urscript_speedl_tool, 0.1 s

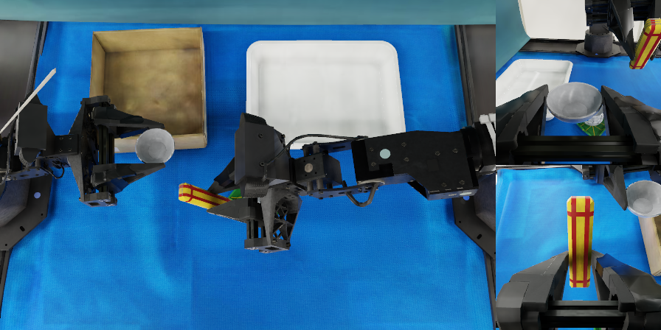R -40 571 119, -81 58 -6, -1 8 100, 20. L -130 587 201, 100 0 9, 9 0 -100, 53. Camera 798, 0 96 28, 100 0 0

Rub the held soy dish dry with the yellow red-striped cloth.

speedl(in_tool([0.113, 0.101, 0.009, -0.13, 0.71, -0.11]), a=5) # right
rq_move(255) # right
speedl(in_tool([0.000, 0.000, 0.000, 0.00, 0.00, 0.00]), a=5) # left
rq_move(209) # left
